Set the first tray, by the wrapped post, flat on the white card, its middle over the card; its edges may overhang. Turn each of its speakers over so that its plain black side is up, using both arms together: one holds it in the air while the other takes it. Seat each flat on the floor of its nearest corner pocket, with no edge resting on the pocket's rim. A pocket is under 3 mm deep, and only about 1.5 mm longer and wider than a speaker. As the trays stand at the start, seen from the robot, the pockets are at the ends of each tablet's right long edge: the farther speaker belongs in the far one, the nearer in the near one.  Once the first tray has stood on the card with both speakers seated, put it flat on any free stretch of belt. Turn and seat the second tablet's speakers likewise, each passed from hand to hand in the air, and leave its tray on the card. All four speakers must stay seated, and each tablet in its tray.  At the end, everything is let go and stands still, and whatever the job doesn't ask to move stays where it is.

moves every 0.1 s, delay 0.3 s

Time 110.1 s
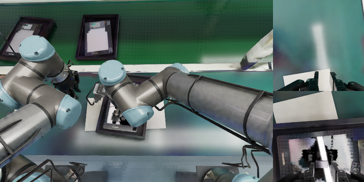C566 R478684307499600501521500598038 L430670318500600500517500599026

R500507500
R500505500
R500504500
R500503500
R500502500
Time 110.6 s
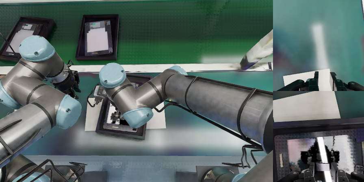C566 R477687307499600501520500598038 L430670318500600500517500599026

hold
hold
hold
hold
hold
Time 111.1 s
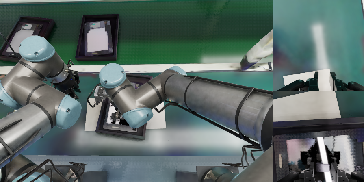C566 R477688307500600500519500598038 L430670318500600500517500599026

hold
R500499500500500500461
R500499500500500500461
R500499500500500500461
hold
R500499500500500500472
R500499500500500500472
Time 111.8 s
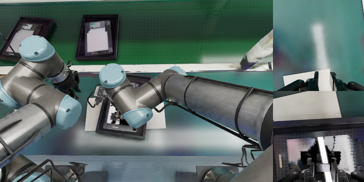C566 R477688306500600500519500598038 L430670318500600500517500599026

R500496500500500500472
R500494500
R501488499
R502483497
R508482488500498500490
R513482480
R521487468500496500490
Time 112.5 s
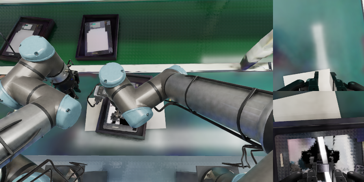C566 R477686306500600500519500598028 L430670318500600500517500599026

R527492458500494500490
R530496453500494500490
R531499450500494500490
R528501456500495500490
R524502462500495500490
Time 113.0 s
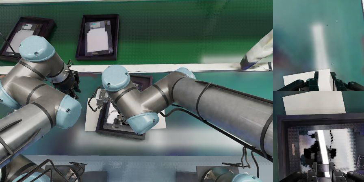C566 R482681300500600500516500599028 L430670318500600500517500599026

R517504473500497500490
R512505481
R507505489
R504504493
R502503496
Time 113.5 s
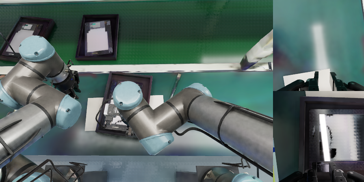C566 R490681288500600500511500599028 L430670318500600500517500599026

R501502498
R501502499
hold
hold
hold
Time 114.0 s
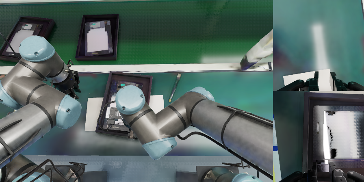C566 R491682286500600500511500599028 L430670318500600500517500599026

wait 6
R499505500
R499510500
R499512500
R499513499
R499511499
R500509499
R500507499
R500505499
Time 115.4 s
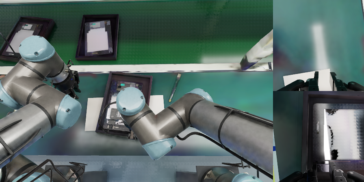C566 R491685286500600500511500599028 L430670318500600500517500599026

R500503499
R500502500
R499501500
hold
hold
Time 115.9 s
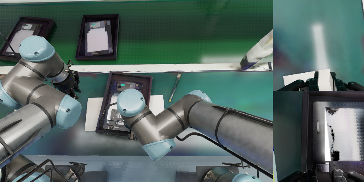C566 R491687286500600500511500599028 L430670318500600500517500599026

hold
hold
hold
hold
R499500501
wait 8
R500500500500499500514
R500500500500499500505
R500500499500499499505
R500500500500499499505
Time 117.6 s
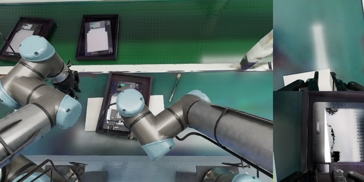C566 R491687286500600500511500599028 L430670318500600500517500599026

hold
hold
hold
hold
hold
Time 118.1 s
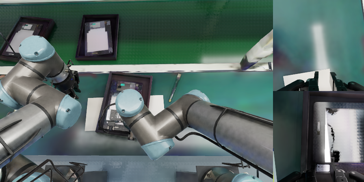C566 R490687286500600500510500600032 L430670318500600500517500599026

hold
R500500500500501501467
R500500500500501501467
R500500500500501501467
hold
R501500499500500500472
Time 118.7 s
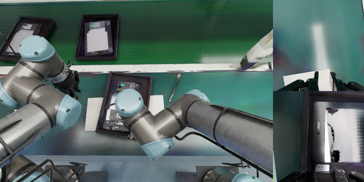C566 R491687286501600500509500600033 L430670318500600500517500599026

R501500499500500500472
R502500499500500500472
hold
hold
hold
hold
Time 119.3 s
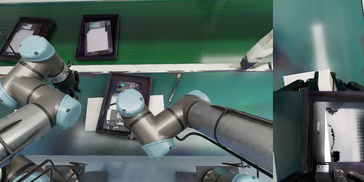C566 R491687286500600500510500599028 L430670318500600500517500599026

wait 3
R500499500500500500514
R500499500500500500505
R500499500500500500505
R500499500500500500505
hold
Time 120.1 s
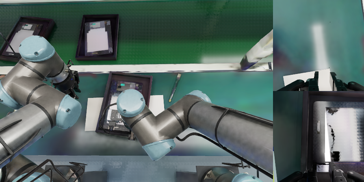C566 R491687286500600500510500599028 L430670318500600500517500599026

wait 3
R499498500 L506500501
R500495500 L511501502500501500500
R500488500 L524502503500503500500
R500482500 L536503505500504500500
R509472505500498500500 L553504507500506500500
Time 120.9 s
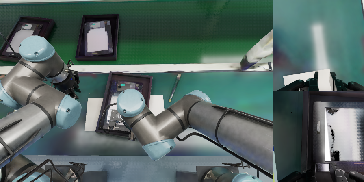C566 R491687286500600500510500599032 L430670318500600500517500599026

R518464511500496500500 L568505509500508500500
R539465523500492500500 L583505510500510500500
R556469534500488500500 L594506511500511500500
R571474542500486500500 L601507512500512500500
R580478547500484499500 L605508512500512500500
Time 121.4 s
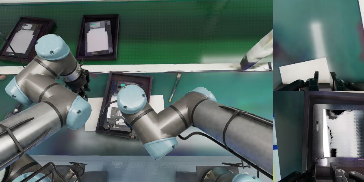C566 R493680287500600500509500600032 L442671320500600500522500598026

R585482548499483499500 L596511511500511500500
R587483549499483499500 L586514510500509500500
R588483549499482500500 L565519507500507500500
R588483550500482500500 L547522505500505500500
R588482551500482500500 L529521503500503500500
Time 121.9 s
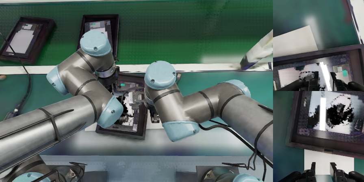C566 R510673299500600501496499600032 L468672324500600500532500595026

R588482551500482500500 L517518501
R578484545500484500500 L509512501
R569486540500486500500 L505508500
R552490529500490500500 L502505500
R538493521500493500500 L501503500
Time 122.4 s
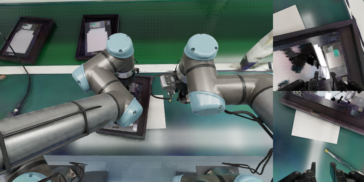C566 R538667316500600500476500597032 L484678326500600500538500592026

R524497513500496500500
R514499507
R507500504
R503501502
R502501501
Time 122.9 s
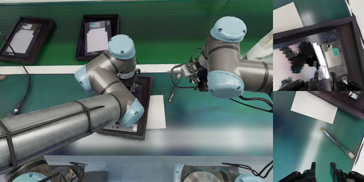C566 R553664325500600501466499594032 L485680326500600500538500592026

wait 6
L500505500
L500510499
L500516499
L500521499500501500500
L500520500
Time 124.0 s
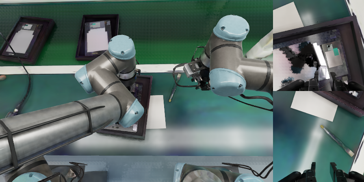C566 R555664326500600500465500594032 L485680326500600500538500592026

L500519500
L500514500
L500511500
L500507500
L500504499
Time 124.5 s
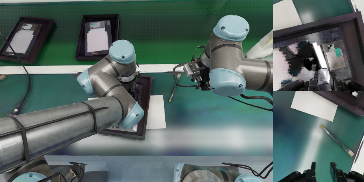C566 R555664326500600501465500594032 L485685326500600500539500592026

L499502497
L498501496
L497500494
L497500493
L497499494
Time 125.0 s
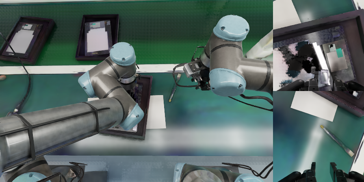C566 R555664326500600501465500594032 L485688325500600500539500592026

L498500495
L498500496
L499500498
hold
hold
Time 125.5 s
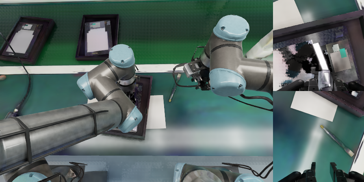C566 R555664326500600501465499594032 L484688324500600500539500592026

hold
hold
L500499500500500500474
L500499500500500500474
L500500500500500500474
hold
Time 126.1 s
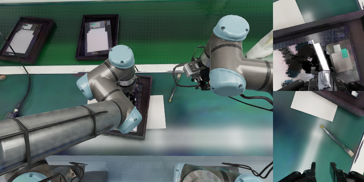C566 R555664326500600501465499594032 L484688323500600500539500592026

L500500500500500500485
L500500500500500500485
L500500500500500500485
hold
R495499499502502501507 L500497500
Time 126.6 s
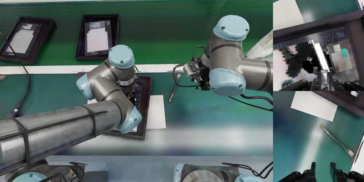C566 R555664326500600501465500594032 L484688323500600500539500592015

R491497499504505502507 L500493500
R481494498510510504507 L498488500
R472491498515515506507 L496484501499500501490
R458487497521522512500 L492475503494500502490
R446484497527528517500 L488468505490500504490
R432480496530532525500 L482460507479499507490
R421477496532535532500 L478455508470498509490
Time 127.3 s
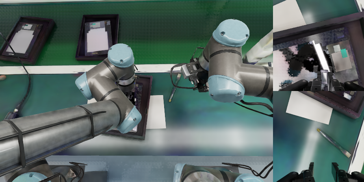C566 R552663325498600505470494595039 L484686323500600500539500592015

R414475495531533540500 L474452508458495509490
R410473495529531546500 L471451508449492509490
R412474495524525548500 L471452508443487506490
R415475495520520549500 L472453508440483503490
R420477495514513547500 L474456508440478499490
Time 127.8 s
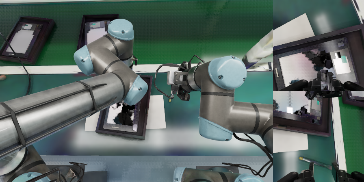C566 R531657325480589540511461592039 L478675325493597476537525589015

R424479496511509545500 L476459509440473496490
R426481497507505543500 L478462510443468493490
R427483498505502542500 L479465511445464492490
R421484501502498543500 L480467513448460491490
R416485503501495544500 L481469514450456491490
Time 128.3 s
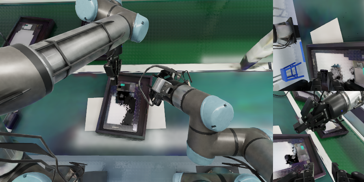C566 R508651324455564562547458578039 L471662326497569428524571567015

R416487508499492541500 L481472515453453491490
R417490510498491537500 L481474516456450492490
R427495512497491529500 L483478515462453495490
R436498514497492522500 L485482514467456497490
R450501514498494515500 L487487512474464499490
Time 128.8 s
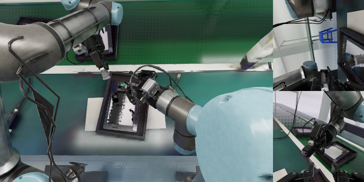C566 R484645325432536564561481577039 L464652328536520409514596526015

R462502513499496509500 L490491509480471500490
R474502511499498506500 L492495507486479500490
R482502509500499503500 L494497505490486501490
R489501506 L496499503494491500490
R494500504 L498500502497495500490
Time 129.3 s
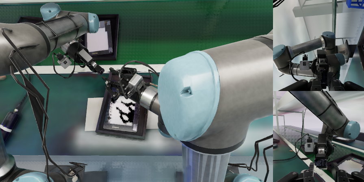C566 R464644329420519556557499582039 L460645332574486434514599495015

R497500502 L499500501498497500490
R498500501
hold
hold
hold
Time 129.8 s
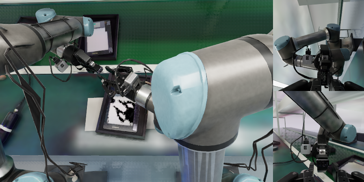C566 R461645330419517556557500582039 L459644333580483443514598490015

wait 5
R499500502499498500500
R497500503499496499500
R496501504499496499500
R495500505499497499500
R495500504
R496500504
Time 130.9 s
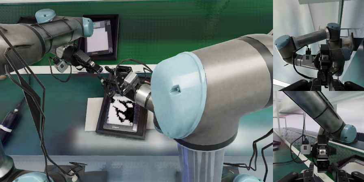C566 R460645331419517555556500583039 L459644333581482444514598490015

R497499503
R497499501
R498499501
hold
hold
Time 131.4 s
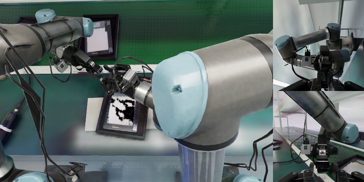C566 R459645332417518553554501584039 L459644333581482444514598490015

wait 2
R500499500500500500460
R500500500500500500460
R500500500500500500460
hold
R500500500500500500472
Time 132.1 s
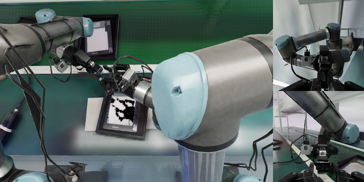C566 R458645332417519553554501584039 L459644333581482444514598490015

R500500500500500500472
R500500500500500500472
hold
L499500500500500500514
L499500500500500500511
L499500500500500500511
L499500500500500500511
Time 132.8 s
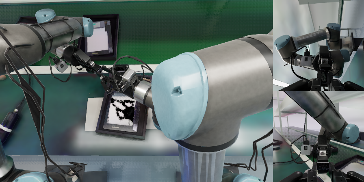C566 R458645332417519553554501584028 L459644333581482444514598490015

R502500498 L498501501500500500505
R504499497 L496501503
R510499495500501498490 L491503504501502501500
R515500493499501497490 L487505506502504501500
R523503493497503491490 L481510503505512504500
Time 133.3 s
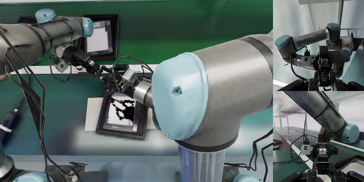C566 R458645332417519553554501584028 L459644333581482443514598490026

R530507493494505485490 L477514501507518507500
R536512495491505477490 L472519496512527513500
R541517496488506471490 L469523491517534519500
R543523498486503464490 L468527487524537527500
R545527498484501459490 L467529484530538534500
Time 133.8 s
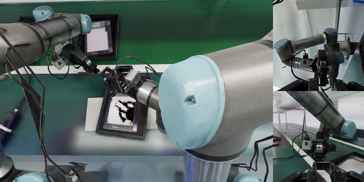C566 R463645331420525554556499583028 L454646333576486437511599492026

R546532499481497454490 L468530483537533540500
R547535499479493451490 L468531483542528544500
R549540500476486447490 L470531484547519545500
R552545501472480443490 L472530484551512545500
R552550501470475444490 L474529485555502542500
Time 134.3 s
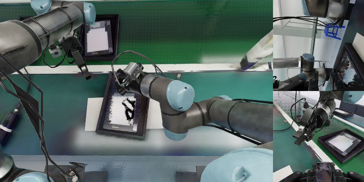C566 R475652331437559551556489582028 L445654328546522414484597517026

R551554501468470445490 L475527485558494539500
R544555500470471453490 L477526485560485533500
R536554500473473462490 L478524485562479527500
R525547500480480474490 L481520487556477519500
R517540500486486483490 L484517488550477512500
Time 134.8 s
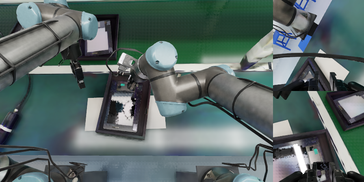C566 R489666333473594523533486593028 L436663323512577437450559563026

R510531500492492490490 L488512491538481507500
R506523500495496495490 L492509494527486503500
R503515500498498497490 L495505496517491501500
R501509500 L498503498510495500500
R500505500 L499502499505497500500
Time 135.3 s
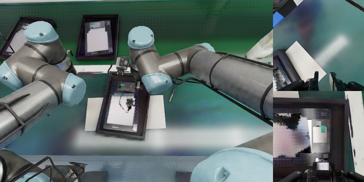C566 R496679333498600501512499599028 L431669319500599488427508568026

R500503500
hold
hold
hold
hold
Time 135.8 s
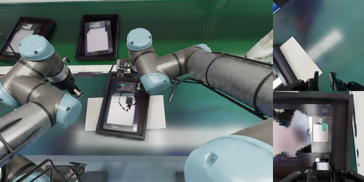C566 R497682333500600500510500599028 L430670318500600500423500564026

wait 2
R501505499
R501511499
R501514499
R501515499
R501512499
R501510500
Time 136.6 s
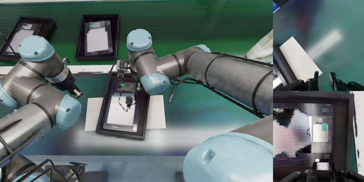C566 R497683333500600500510500599028 L430670318500600500423500564026

R501507500
R501505500
R501504500
R501503500
R500502500
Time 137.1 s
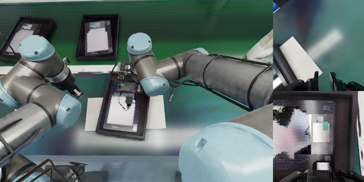C566 R497686333500600500510500599028 L430670318500600500423500564026

hold
hold
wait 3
R500499500499500500514
R500499500499500500505
R500499500499500500505
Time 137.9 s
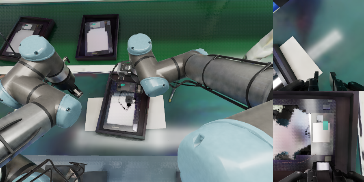C566 R497687333500600500510500599028 L430670318500600500423500564026

R500499500500500500505
hold
hold
hold
hold
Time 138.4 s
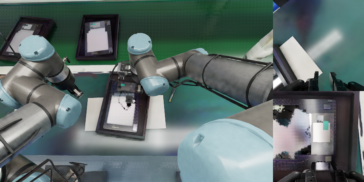C566 R497687333500600499510501599033 L430670318500600500423500564026

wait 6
R500498500
R500495500
R500489500
R500484501
R506472500
R513463499
